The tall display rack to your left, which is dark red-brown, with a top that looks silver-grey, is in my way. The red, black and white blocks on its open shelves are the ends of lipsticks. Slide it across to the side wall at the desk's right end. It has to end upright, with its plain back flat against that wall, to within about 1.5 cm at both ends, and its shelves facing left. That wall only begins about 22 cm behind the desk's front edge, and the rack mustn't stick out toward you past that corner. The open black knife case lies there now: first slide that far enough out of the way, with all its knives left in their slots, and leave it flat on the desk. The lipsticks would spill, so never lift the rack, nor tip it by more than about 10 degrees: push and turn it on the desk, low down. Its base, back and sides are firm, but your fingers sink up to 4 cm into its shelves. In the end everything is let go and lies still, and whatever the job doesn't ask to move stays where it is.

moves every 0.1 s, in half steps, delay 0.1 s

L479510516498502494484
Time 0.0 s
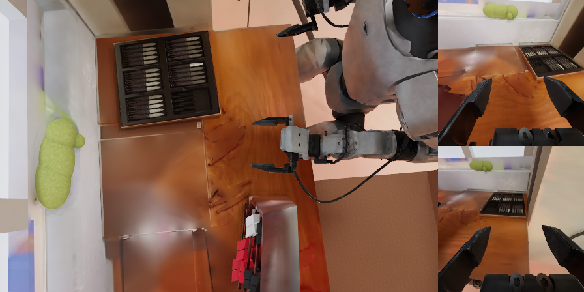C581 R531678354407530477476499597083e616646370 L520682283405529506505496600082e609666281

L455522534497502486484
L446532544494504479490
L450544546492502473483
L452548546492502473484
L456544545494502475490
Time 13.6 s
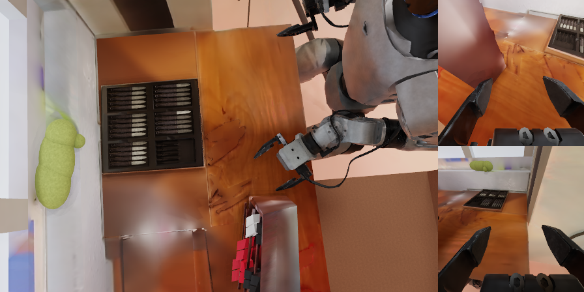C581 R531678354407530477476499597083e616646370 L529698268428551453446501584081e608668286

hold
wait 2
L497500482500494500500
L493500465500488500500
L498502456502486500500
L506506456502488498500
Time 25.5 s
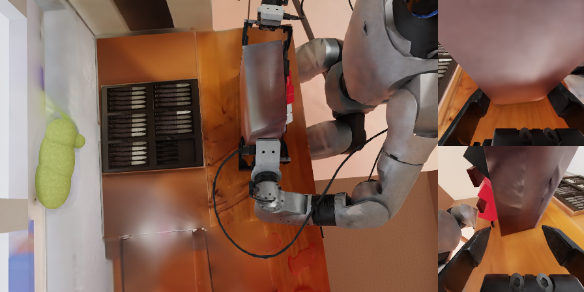C581 R529698337488538408401501513083e575661389 L527698291499551586600499502076e571657251

L500496504
L500496504
L500496504
R492502497500496500500 L500496504
R483502493500492500500 L500496504
R487502485500492500500 L500496504
R500504478 L500496504
R502504478 L500496504
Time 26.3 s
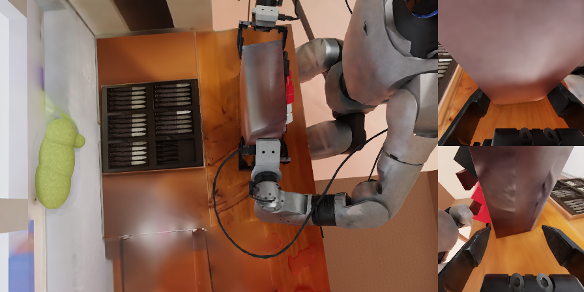C581 R527697336491537408400501510083e571661388 L527698291498551586600499502076e571657251

R496502480 L500496504
R491502483 L500496504
R489502483500496500500 L500496504
R493502483500492500500 L500496504
R499504482502488498500 L500496504
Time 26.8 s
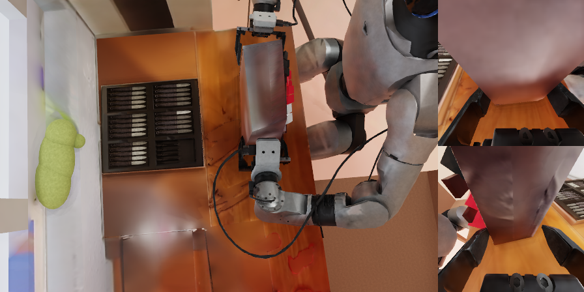C581 R525697332493537407400501508083e570662387 L527698291498551586600499502076e571657251

R504504478502486498500 L500496504
R506504476500486500500 L500496504
R506504478500488500500 L500496504
R506504480500490500500 L500496504
R506504480502490500500 L500496504
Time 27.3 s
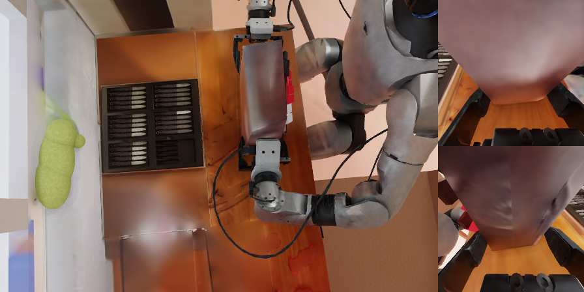C581 R525697328500537407400501500083e566663385 L527698291498551586600499502076e571657251

R506504480502490500500 L500496504
R503504486502492500500 L500496504
R503502490 L500496504
R502502494 L500496504
R502502494500498500460 L500496504
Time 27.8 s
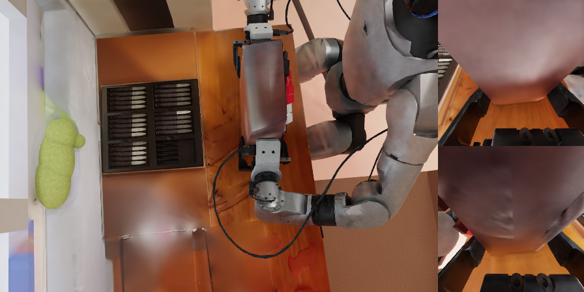C581 R526698326504538407400501496083e564663384 L527698291498551586600499502076e571657251

R500500494500498500460 L500496504
R500500494500498500460 L500496504
R502500494500498500460 L500496504
R502500494500498500460 L500496504
R500500494 L500496504
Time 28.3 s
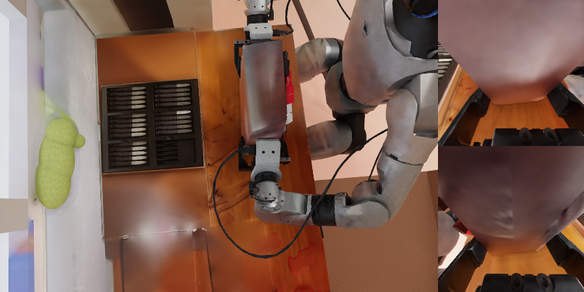C581 R526698326504538407400502496078e564663384 L527698291498551586600499502076e571657251

R500500494 L500496504
R502500494 L500496504
R500500494 L500496504
R500500494 L500496504
R502500494 L500496504
R502500494 L500496504
R500500494 L500496504
R500500494 L500496504502500500514
R500500494 L500496504502500500506
R502500494 L500496504502500500505
R502500496 L496494500
R502500496 L494494500
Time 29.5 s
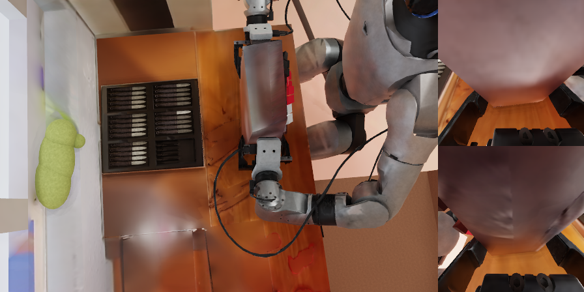C581 R526698326505538408400502496078e564664384 L527698292499551586600499502080e571657251

R502500496 L494494500
R502500506 L494496469
R501500512 L495496439
R501500514 L496496448
R504500524500510500490 L501494460504490502500
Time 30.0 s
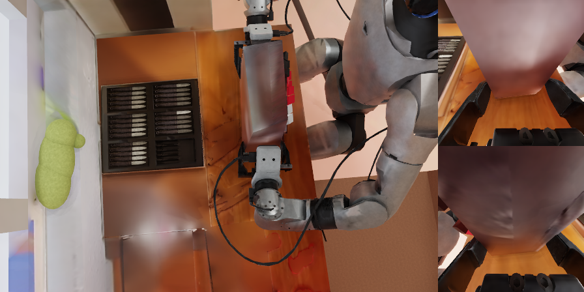C581 R526698326505537407400501495078e565663384 L527698286500551586600498501080e571657251

R509500535500520500490 L509490469504482502500
R514500549502534500490 L515486469506468502500e547468470
R515500557502542500490 L512480475508460505500e561460467
R513500563504548500490 L515476485510456505500
R511500563504548502490 L515476493512454505500
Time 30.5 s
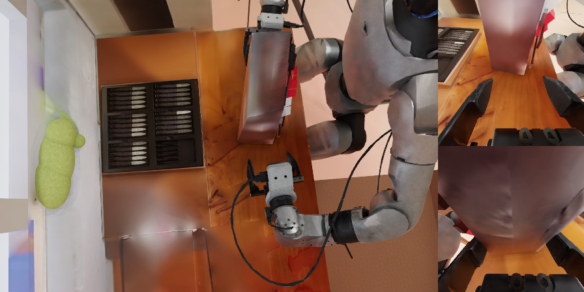C581 R530698333487536408401502514078e576661387 L531697279483548586598498520080e579652247

R509500561504550502490 L509470487509454509500
R507500559504550502490 L507470487509454509500
R506500555504550502490 L499476490505470508500
R504500550504550502490 L491482493502484506500
R502500546504550502490 L488490495500494506500
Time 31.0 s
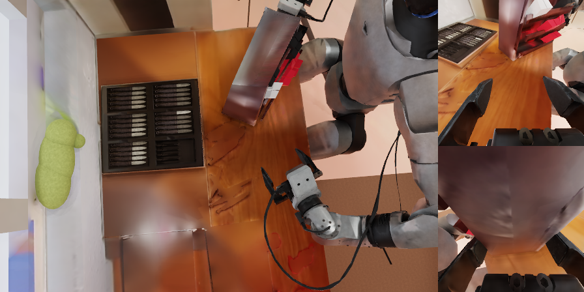C581 R534698343456537418412503548077e592657388 L535693277458543580588497547080e591645245

R502500544504550500490 L496498496
R501500540504550500490 L500500496
R501500538506550500490 L500502496
R495500534506550500490
R494500530506550500490
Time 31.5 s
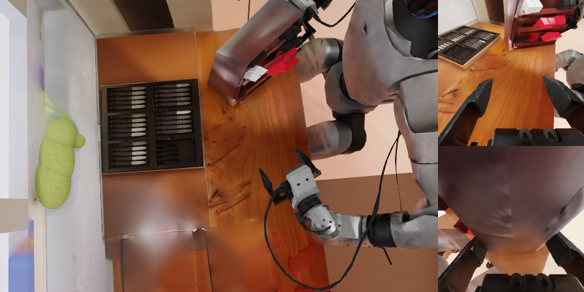C581 R535698350431537439435503576077e604654382 L535692277456542579587499549080e591645245

R486500525504550502490
R484500523504550502490
R475500516504550500490
R467500513504548498490
R447502508504544498490
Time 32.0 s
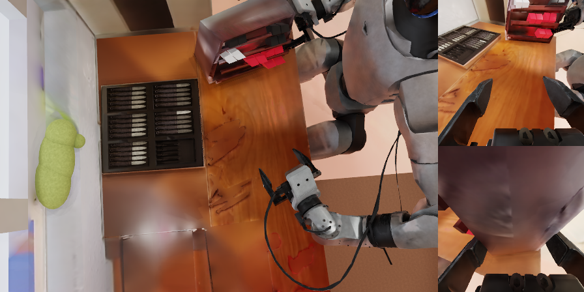C581 R531698353413537468466502594078e608655372 L534692276456542579587499549080e591645245

R431502504504538498490
R450502502504524498490
R450504500504516496490
R442502497504512498490
R448504500502512496490
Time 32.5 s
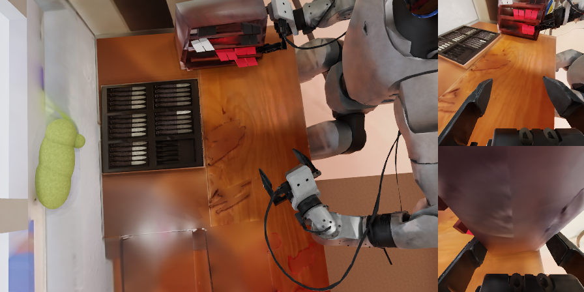C581 R517698353408538487487501599078e603662365 L534692276456542579587499549080e591645245

R450506502502508496490
R448504502502508498490
R446504502502508498490
R474504502
R494504503
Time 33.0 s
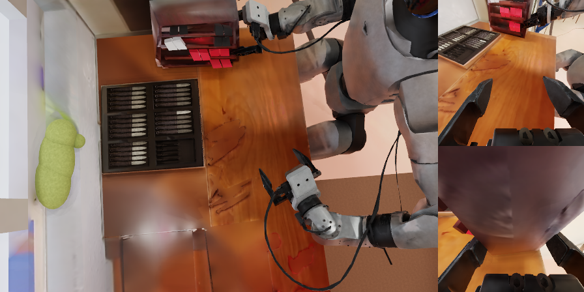C581 R505698352408538492492501600078e592668363 L534692276456542579587499549080e591645245

R502504504502500498514
R502504502502500498505
R502504502502502498505
R502502496
hold
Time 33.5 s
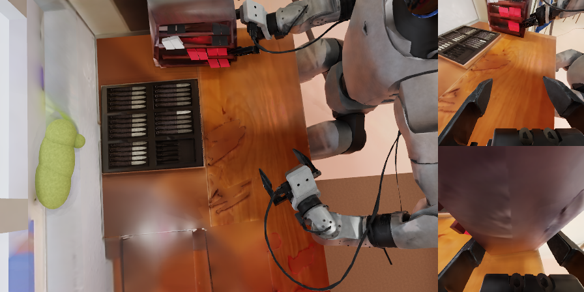C581 R504698352408539494494501600082e591669363 L534692276456542579587499549080e591645245

hold
Re501500508 Le502502500
R516502501
R528502500
R530496500
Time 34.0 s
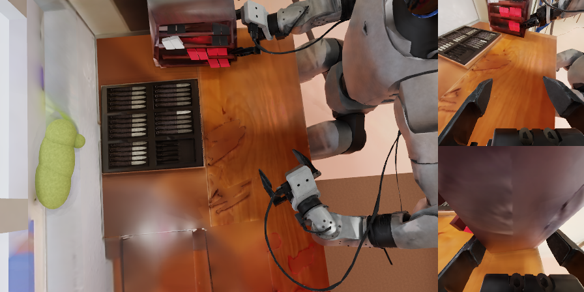C581 R506699353408540495494499600082e592668363 L534692276456543579587500549080e591645245

R514490499
R510490499
R510492497
R514492497
R514492497
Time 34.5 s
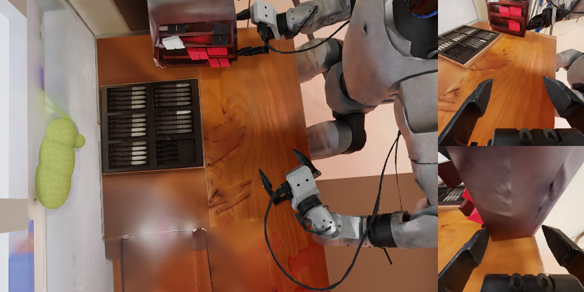C581 R510699353409541495495500600082e596666364 L534692276456543579587499549080e591645245

R514492499
R512492499
R506492497
R500492496
R498494496
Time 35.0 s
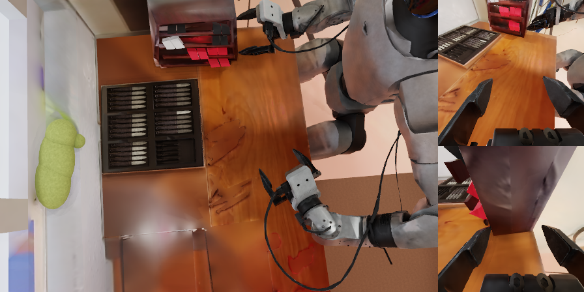C581 R513699353409540495495500600082e599665364 L534692276456543579587499549080e591645245

R498494498
R500494498
R500494498
R498496498
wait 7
R504502470500492500462
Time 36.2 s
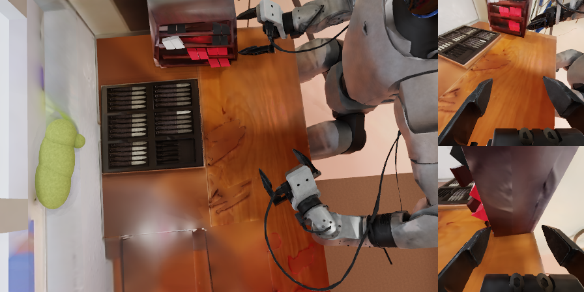C581 R513698353408539495494500600082e599665364 L534692276456543579587499549080e591645245

R504502470500492500462e498500504 Le500498500
R502502478500494500476e495500514 Le500498500
R503502464500490500495
R501502464498492500500
R502502474498496500493e494502503 Le500498500
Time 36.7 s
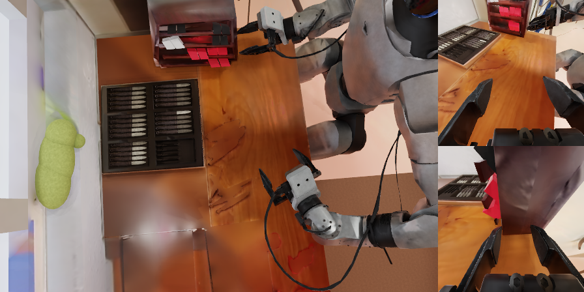C581 R514699347409539489488499599045e598665366 L535692276456543579587499549080e591645245

R493500489500502500493
R493498493e490504505 Le500498500
R488502495
R492502495e488504505 Le500500500
R494502500e489504511 Le500500500
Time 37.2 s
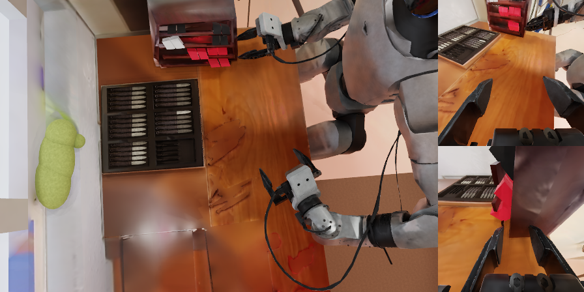C581 R513698345409539489487499599038e596666366 L535692276456543579587499549080e591645245

R486500497498508500500
R486500497498508500500e482508503 Le500500500
R476498496498512500500
R484498497498508500500e480508502 Le500500500
R488498497498506500500e484506505 Le500500500
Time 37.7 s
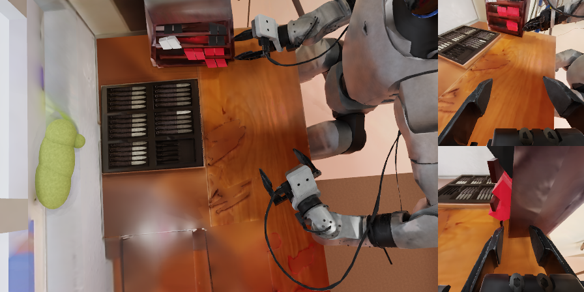C581 R510699345408539493492498600038e593667367 L535692276456543579587499549080e591645245

R496498498e489502515 Le500500500
R476498496498514502500
R476498496498516502500e475512488 Le500500500
R482498499498512502500e478508496 Le500500500
R496498500e485500517 Le500500500
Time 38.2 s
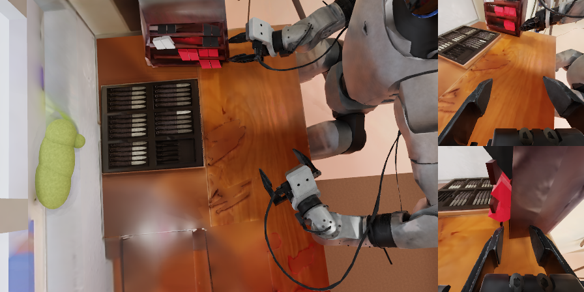C581 R507699344408539499499499600038e589669366 L535692276456542579587499549080e591645245

R476498496498514500500
R476498494498514500500e471510488 Le500500500
R482498497498510500500e476506494 Le500500500
R474498500500516500500
R476498500498516500500e471508486 Le500500500
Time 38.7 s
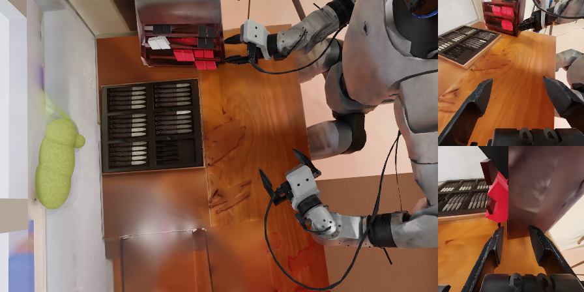C581 R504699344408539506506499600038e584670366 L535692276456542579587499549080e591645245

R482498499498510500500e474504494 Le500500500
R474498500500516500500
R474496498500516502500
R469496508498516502489
R472496522500512502489
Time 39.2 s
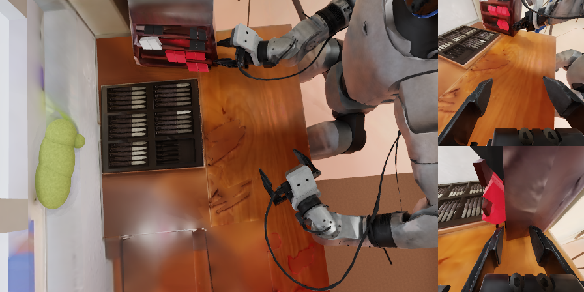C581 R499699343410540516517499599036e578672362 L535692276456542579587499549080e591645245

R470494526500512502493
R478494518500510502495e480500502 Le500500500
R479496512500510502500
R477496506500510502500
R483496507500508502500e480500498 Le500500500
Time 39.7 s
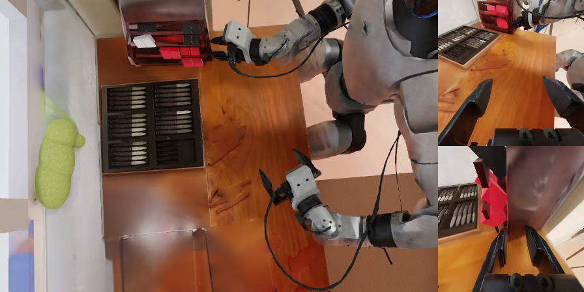C581 R495699346411539521523498597026e574672362 L535692276456542579587499549080e591645245

R483496507500506502500
R482494505498506502500
R481494507500506500500
R481494507
R479494506
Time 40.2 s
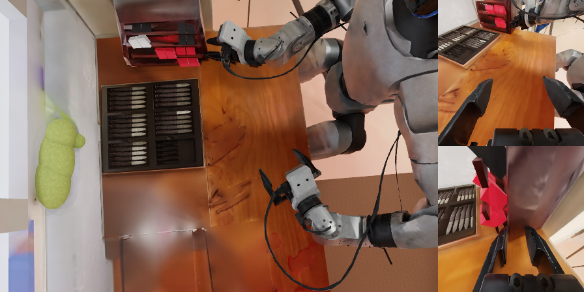C581 R493699346411540524525499597025e571672361 L535692276456543579587499549080e591645245

R479494506
R485494507
R489494507
R491494507
R491494507
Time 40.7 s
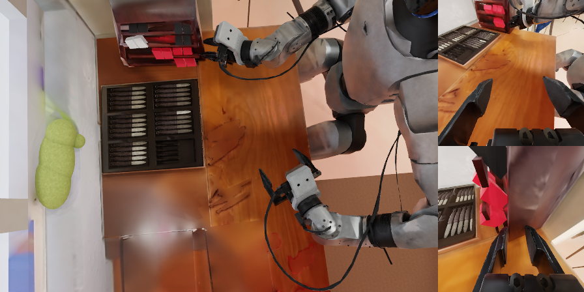C581 R491700346412540524526499597025e570672361 L535692276456543579587499549080e591645245

R493494507
R493494507
R493494507
R493494507
R494494505
R512490499500494502509
R531486492500484502509
R552472496500474502529
R560462497498470502525
